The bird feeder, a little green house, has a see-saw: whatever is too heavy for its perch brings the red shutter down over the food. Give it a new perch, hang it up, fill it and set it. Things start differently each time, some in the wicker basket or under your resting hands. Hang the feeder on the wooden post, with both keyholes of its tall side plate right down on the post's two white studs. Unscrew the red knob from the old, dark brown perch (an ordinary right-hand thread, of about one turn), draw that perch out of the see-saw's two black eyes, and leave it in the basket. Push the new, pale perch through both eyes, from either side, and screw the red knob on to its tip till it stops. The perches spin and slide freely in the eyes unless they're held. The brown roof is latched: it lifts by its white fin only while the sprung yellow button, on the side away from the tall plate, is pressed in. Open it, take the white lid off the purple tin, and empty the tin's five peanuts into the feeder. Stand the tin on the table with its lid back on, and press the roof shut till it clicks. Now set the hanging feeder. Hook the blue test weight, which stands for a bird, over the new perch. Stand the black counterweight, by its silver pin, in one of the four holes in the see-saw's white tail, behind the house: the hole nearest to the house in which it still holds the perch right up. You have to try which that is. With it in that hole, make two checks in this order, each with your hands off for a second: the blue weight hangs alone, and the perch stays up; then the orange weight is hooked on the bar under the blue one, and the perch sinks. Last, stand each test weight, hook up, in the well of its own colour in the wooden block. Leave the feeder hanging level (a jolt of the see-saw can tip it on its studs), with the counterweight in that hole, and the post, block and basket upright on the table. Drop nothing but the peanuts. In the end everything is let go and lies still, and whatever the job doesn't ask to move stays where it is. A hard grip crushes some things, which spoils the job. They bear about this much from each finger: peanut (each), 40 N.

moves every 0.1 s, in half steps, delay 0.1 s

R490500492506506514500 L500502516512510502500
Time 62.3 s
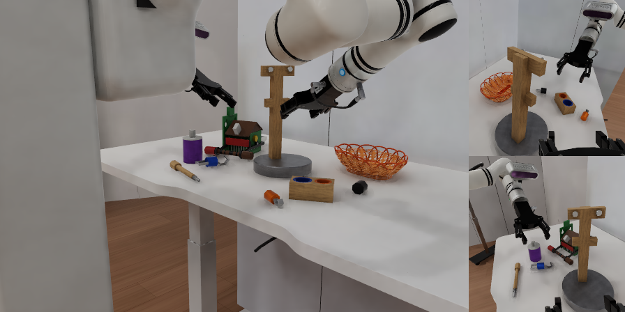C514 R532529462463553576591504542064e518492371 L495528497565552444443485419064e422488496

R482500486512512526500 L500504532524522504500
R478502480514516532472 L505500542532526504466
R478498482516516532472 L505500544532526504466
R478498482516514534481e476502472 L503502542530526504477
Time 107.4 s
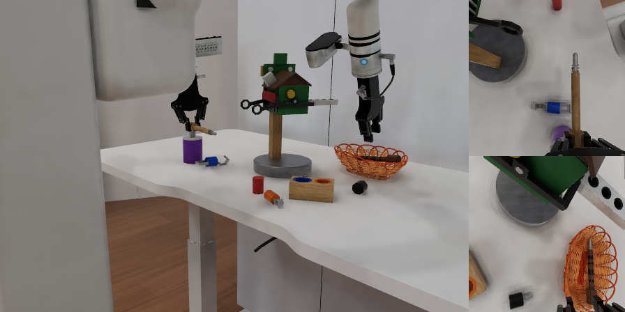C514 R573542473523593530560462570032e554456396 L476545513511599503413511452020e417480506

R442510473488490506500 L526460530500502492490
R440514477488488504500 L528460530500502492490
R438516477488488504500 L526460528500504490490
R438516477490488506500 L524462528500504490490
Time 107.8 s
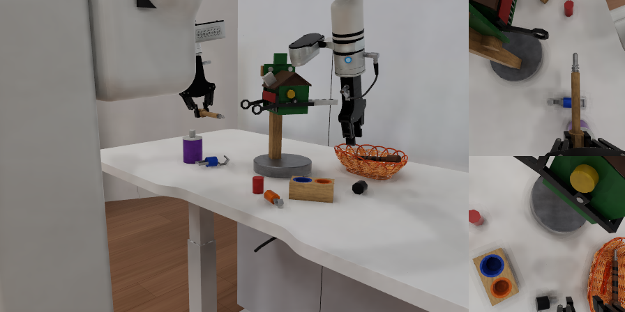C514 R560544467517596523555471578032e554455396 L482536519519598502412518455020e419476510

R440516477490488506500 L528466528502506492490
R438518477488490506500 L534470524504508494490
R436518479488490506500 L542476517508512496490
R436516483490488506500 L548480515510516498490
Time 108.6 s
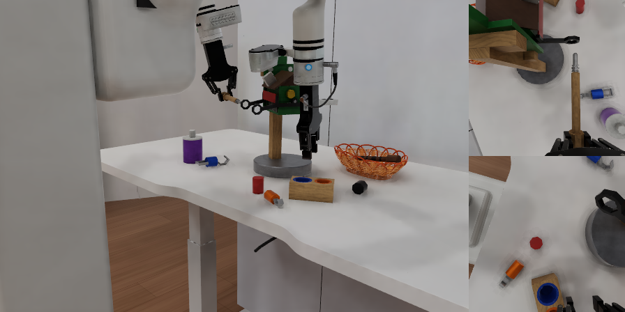C514 R536550460506599511544487589032e550459403 L497528526524597508407525474020e429468514

R436520491490490504500
R436520493490490504500
R442518495492492504500
R450516497494492504500
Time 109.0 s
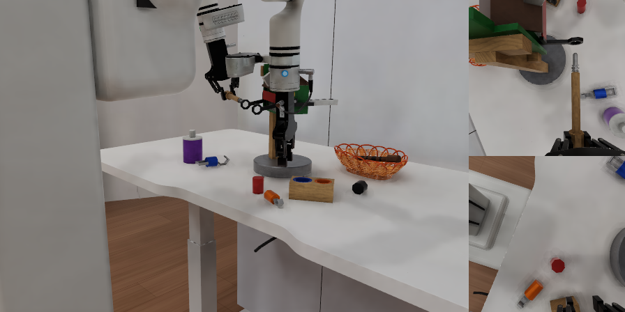C514 R523554459503600505539494592032e546460409 L497528526524597508407525474020e430468514

R462514496494494502500
R478508496
R480506496
R480506496498498502500
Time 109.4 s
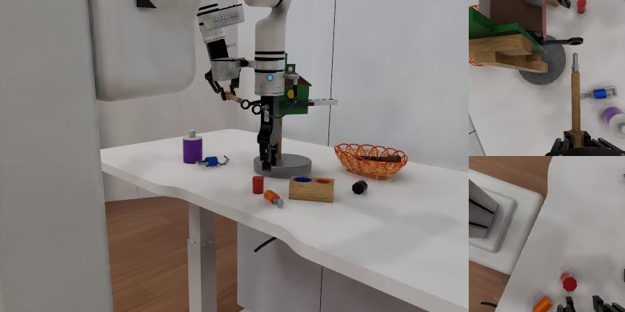C514 R518555459502600503537497593032e543462412 L497528526523597508407525474020e430468514

R478508498
R484506498498498502500
R486506498
R488504498498498500500
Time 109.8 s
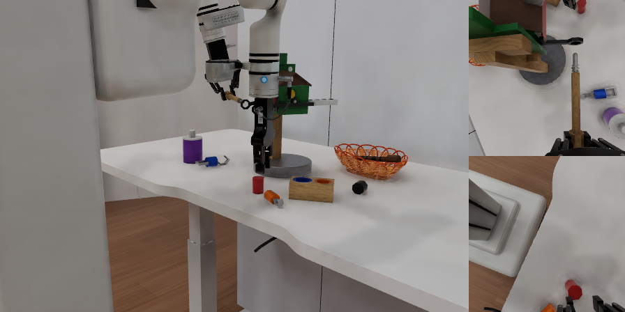C514 R514556458500600502535498594032e542463413 L497528526523597508407525474020e430468514

R488504498
R488504500498498500500
R490506498
R494504498
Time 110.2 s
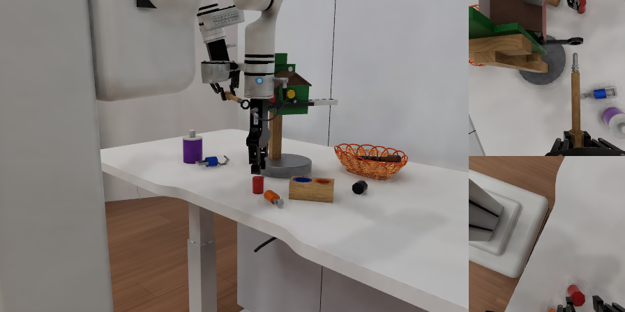C514 R512557459500600501534499594032e541463414 L497528526523597508407525474020e430468514

R498502498
hold
hold
R502512496498498500500
R506524496
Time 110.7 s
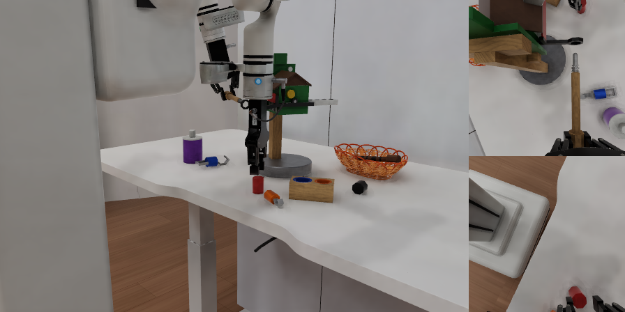C514 R512557458500600500534500594032e540464415 L497528526523597508407525474020e430468514

R504528496
R500526498
R498520500
R498516500
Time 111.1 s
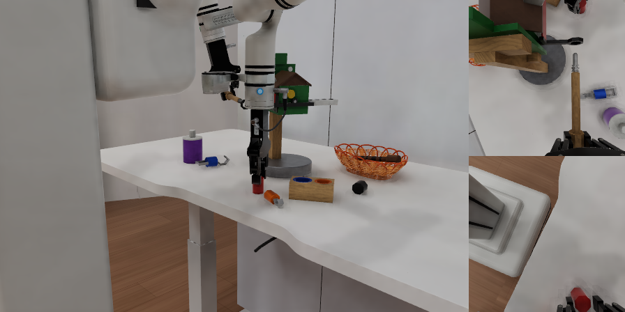C514 R513563458500600500533500594032e539466414 L497528526523597508407525474020e430468514

R500514498
R498514498
R498514498
R498514500
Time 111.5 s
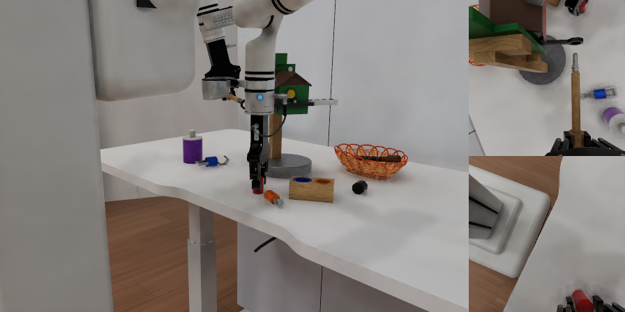C514 R513565458501600500533500594032e538467414 L497528526523597508407525474020e430468514

R500510500
R500506498500500500467
R498502498500498500467
R498502498500500502479
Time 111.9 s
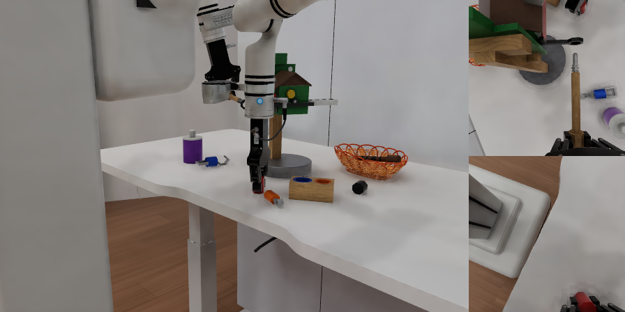C514 R513566458501600500533500594022e538467414 L497528526523597508407525474020e430468514

R498502498500500502479
R498502500500500502479
hold
hold
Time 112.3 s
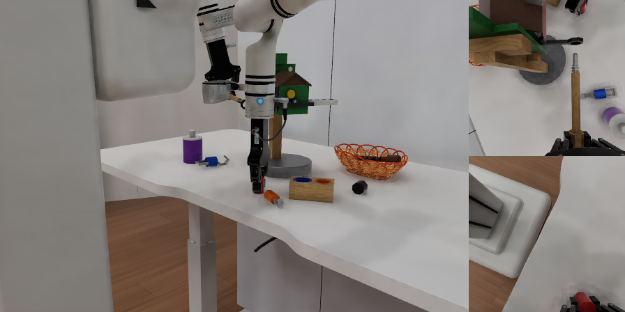C514 R513566458500600500533500595022e538467414 L497528526523597508407525474020e430468514

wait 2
L502502496
L502502492
L504504490
L504504490
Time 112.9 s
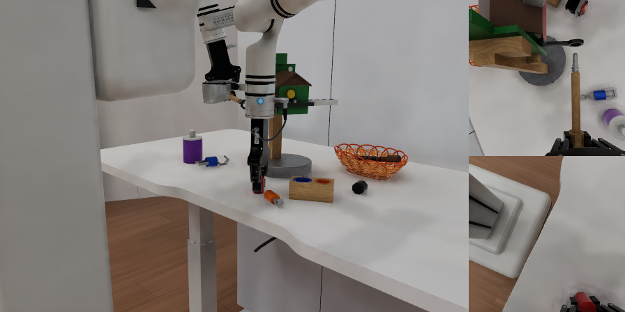C514 R513566458500600500533500595022e538467414 L498528525523597508407525473020e430468514

L504502490
L504502492
L502500492
L504500490
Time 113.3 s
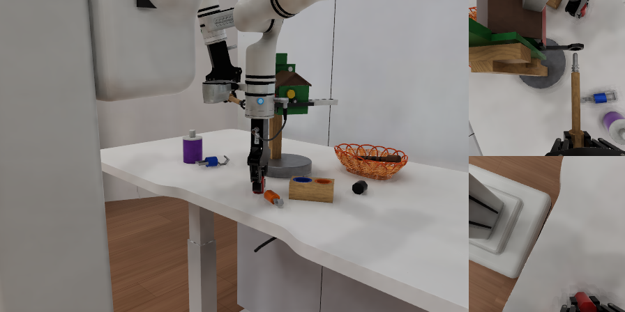C514 R513566458500600500533500595022e538467414 L498529523523597508407525473020e431469513

L504500490
L504500488
L504498488
L504498488
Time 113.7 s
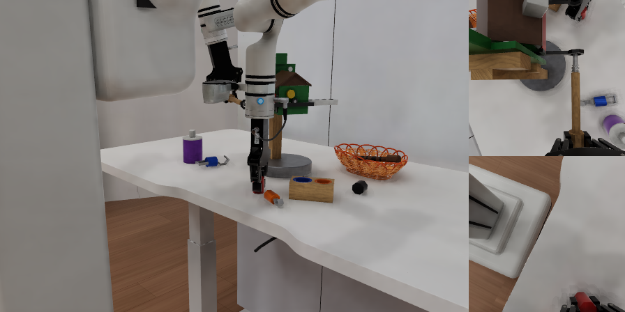C514 R513566458500600500533500594022e538467414 L499529521523597508407525473020e431469513

L504500494
hold
hold
hold
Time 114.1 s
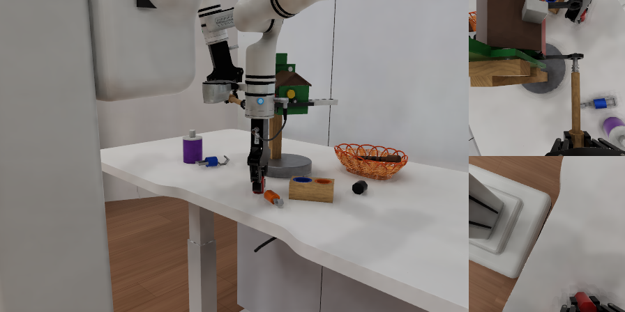C514 R513566458500600500533500594022e538467414 L499529520523597508407525474020e432470512

R498484498 L504498488
R498466498 L508498476
R502456502 L510500470
R502456504 L510500470
R502466502506510512490 L510500470
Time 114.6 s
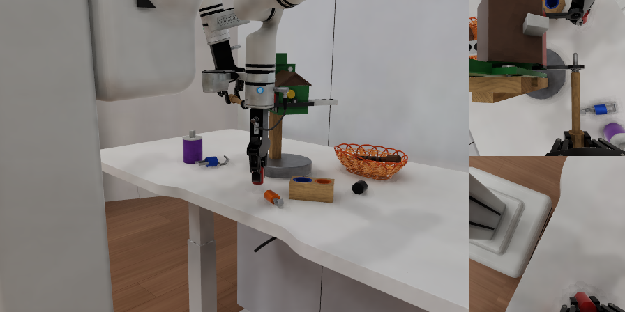C514 R513559458500600500533500594022e541465412 L500529515523597508407525473020e434471511

R502474502512520524490 L510500470
R508482498512526528490 L510500470
R502482500512526530490 L510498470
R500482500512526530490 L510498470
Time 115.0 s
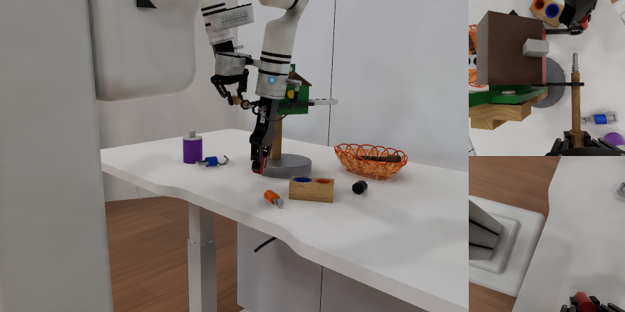C514 R513555458482598509547500588022e547465402 L502529509523597508407525473020e437472509

R502480502514526530490 L510500470
R502480502514526530490 L506500480
R502480500512526532490 L504498492
R502480500512526532490
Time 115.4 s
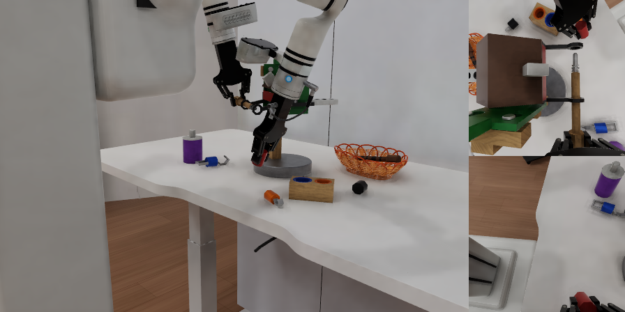C514 R512551458464591523561504579022e549468387 L503529505523597508407525474020e438472508

R504480502512528530490
R504480502512528530490
R504482500512526530490
R504482500512526532490
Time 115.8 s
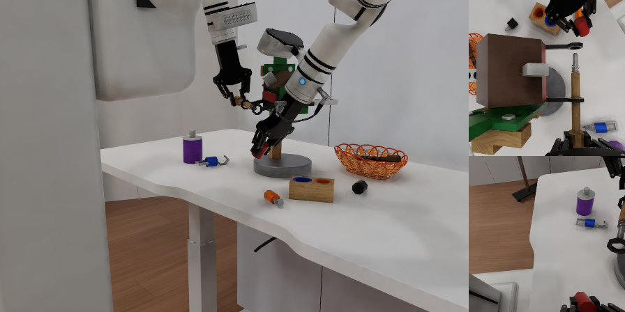C514 R513547459452579538572511568022e546472375 L503529505523597508407524474020e439472508

R504480502512528532490
R502478502512528532490
R502478502512526530490
R502480502512526530490
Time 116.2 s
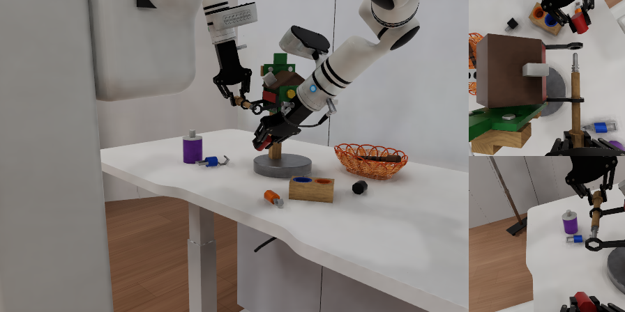C514 R514543459445563554580522555022e540476366 L503529505523597508407524474020e439472508

R502480502514526532490
R502480500512526532490
R502478502512526532490
R502478502514524530490
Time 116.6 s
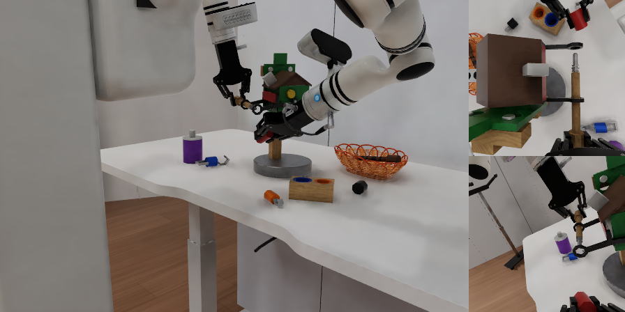C514 R514539459444546569583535544022e533481361 L503529505523597508407524474020e439472508

R504478502514526532490
R504478502512526532490
R504478502512526530490
R504478502514524530490
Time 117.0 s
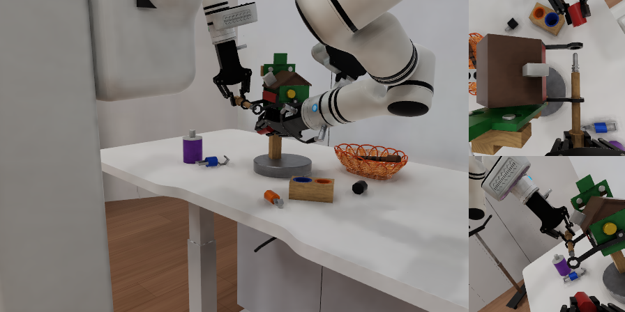C514 R515535460450527582581549533022e524486359 L503529505523597508407525474020e439472508

R504478500514524532490
R502486500508516518490
R504488500506514516490
R506486502508516518490
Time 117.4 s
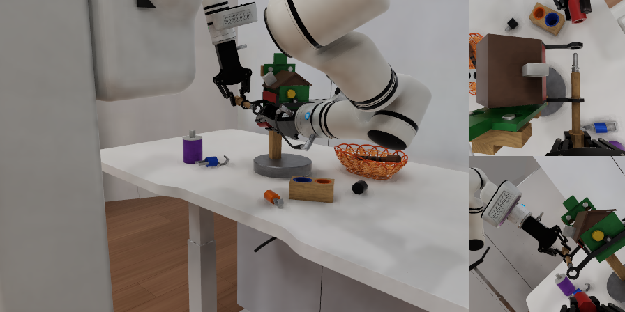C514 R515532460458514590576560527022e517489358 L503529505523597508407525474020e439472508

R504486500508516518490
R504486500508516518490
R504486500508516518490
R504488500508516518490
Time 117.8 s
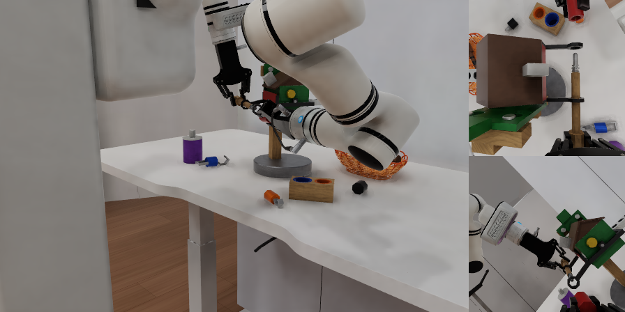C514 R516529460467504594570568522022e512491359 L503529505523597508407525474020e439472508

R504490500506512514490
R504496500504506506490
R502498500
R502498500
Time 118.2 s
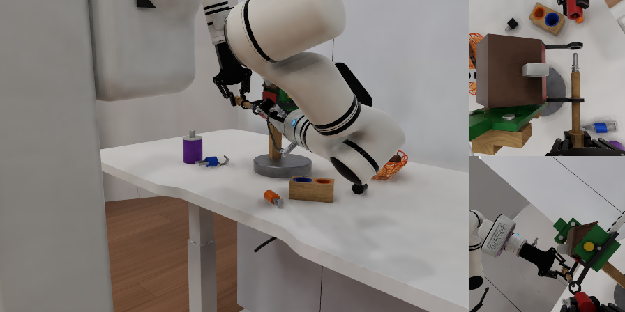C514 R516529460472499596567571520022e509492359 L503529505523597508407525474020e439472508

R502496500
R502496500
hold
hold
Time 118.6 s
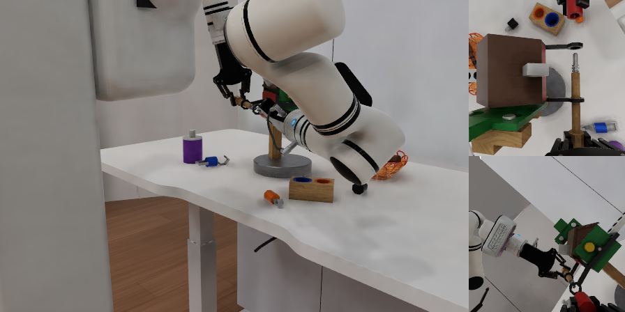C514 R516528460472499596567571521022e509492359 L503529505523597508407525474020e439472508

hold
R500500504500498500490 L502500492500498500490
R498502510 L504500484
R498500510 L506500476
R500500506 L506500472
L506500472
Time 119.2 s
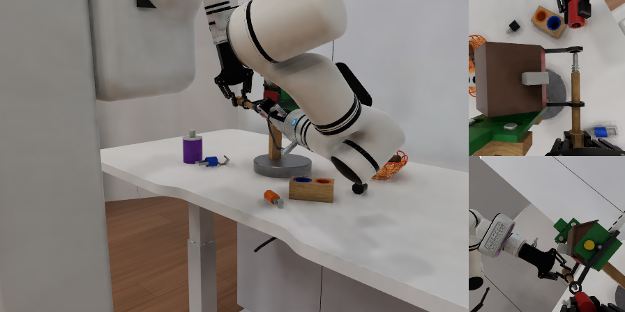C514 R516528461471499596567571521022e509492360 L504529502523597509407525472020e440473507

L506500478
L504502482
Re510496494 L504502484
Re512494492 L504500486
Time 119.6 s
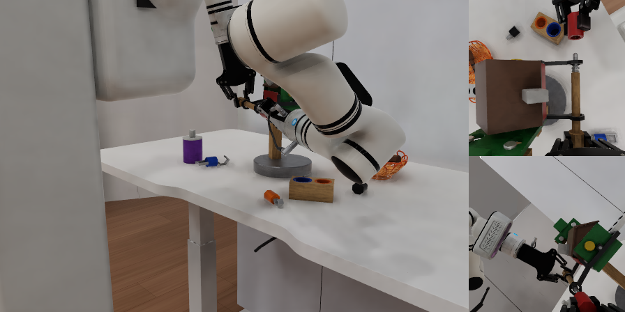C514 R516528461471498596567571521022e510492360 L506529498523597509407525472020e442473505

L502500488e502492506
L504500484e502490506
L504500484
L502500486
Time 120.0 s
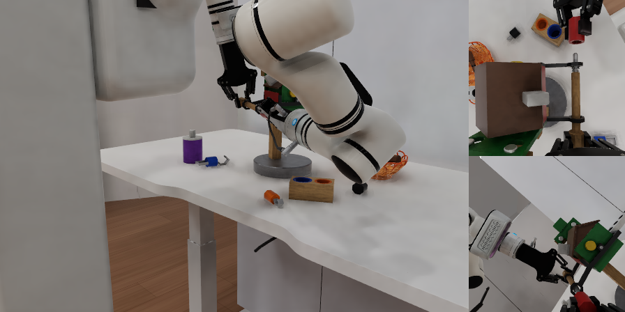C514 R516528461471499596567571521022e511491360 L506529497523597510407525472020e443472506

L502500490
L502500490
L500500492
L502500492
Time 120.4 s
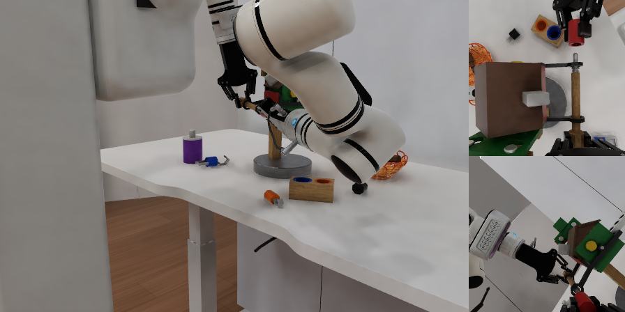C514 R516528461471499596567571521022e511491359 L506529497523597509407525472020e444472505

L502500494
L502500494
L502500494
L500500496500500498490
L498500500
L496502506
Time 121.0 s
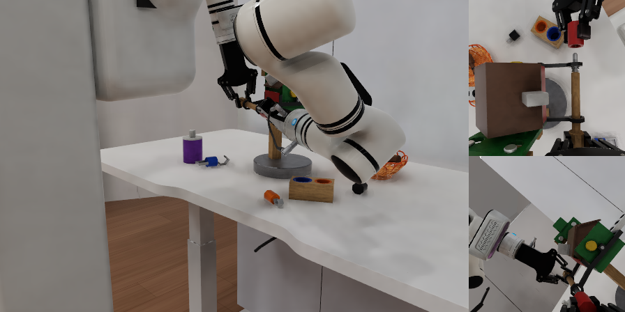C514 R516528461471499596567571521022e511491359 L506529496524597509407525472019e443472505

L496502510500496502490
L496502510
L494500510
L496500508
